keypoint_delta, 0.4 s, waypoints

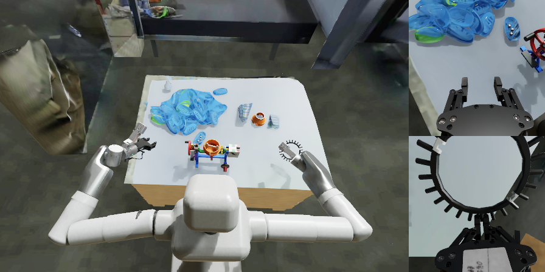R 563 1127 527, 40 78 48, 56 -62 55, 4. L -281 1008 567, 40 64 65, 85 0 -52, 40. Camera 1243, 1 86 51, 100 -1 0

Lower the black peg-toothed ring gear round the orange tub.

R479490475507466545492466541 L500500500500500500500500500
